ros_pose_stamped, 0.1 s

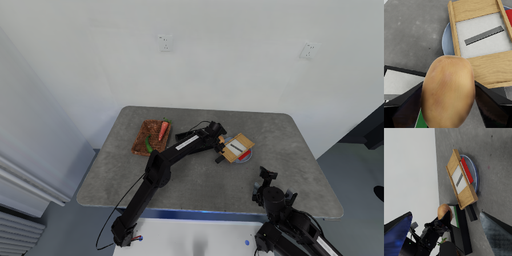R 213 -271 213, 92 -7 -40, -39 5 -92, 87. L 471 -127 117, 50 -44 -74, -81 -54 -22, 60. Camera -97 34 851, 67 -1 -74, 2 -100 3
right_pose: {position: {x: 0.2128, y: -0.2707, z: 0.2129}, orientation: {x: -0.562, y: 0.619, z: -0.400, w: 0.376}}
right_gripper: {position: 0.0866}
left_pose: {position: {x: 0.4711, y: -0.1268, z: 0.1172}, orientation: {x: 0.805, y: -0.474, z: 0.350, w: 0.069}}
left_gripper: {position: 0.0601}

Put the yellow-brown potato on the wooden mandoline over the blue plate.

right_pose: {position: {x: 0.2128, y: -0.2706, z: 0.2128}, orientation: {x: -0.562, y: 0.619, z: -0.400, w: 0.376}}
right_gripper: {position: 0.0878}
left_pose: {position: {x: 0.4610, y: -0.1510, z: 0.1130}, orientation: {x: 0.805, y: -0.474, z: 0.350, w: 0.071}}
left_gripper: {position: 0.0195}
